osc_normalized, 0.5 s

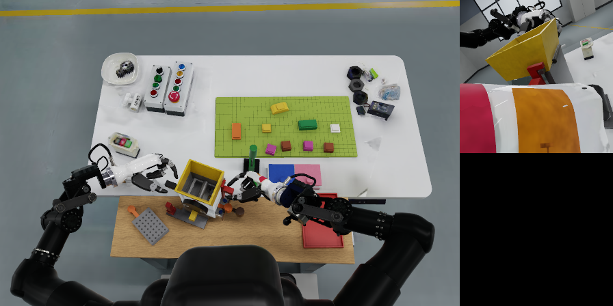R 358 -5 184, -1 100 -8, 89 -3 -45, 42, tips -72 106 182, -80 175 201, -69 120 145, -87 120 134, -108 124 127. L 365 162 218, -52 -83 -21, 85 -50 -14, 45, tips -1 134 173, 4 201 183, 17 144 132, 32 153 122, 53 161 116. Camera 19 -29 1207, 41 2 -91, 2 -100 -2

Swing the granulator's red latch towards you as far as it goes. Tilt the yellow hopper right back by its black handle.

[0.000, 0.000, 0.000, 0.000, 0.000, 0.000, 0.15, 0.000, 0.000, 0.000, 0.000, 0.000, 0.000, 0.000, 0.000, 0.000, 0.000, 0.000, 0.000, 0.000, 0.000, 0.000, -0.006, -0.005, -0.006, -0.002, 0.004, -0.001, 0.10, 0.000, 0.000, 0.000, 0.000, 0.000, 0.000, 0.000, 0.000, 0.000, 0.000, 0.000, 0.000, 0.000, 0.000, 0.000]
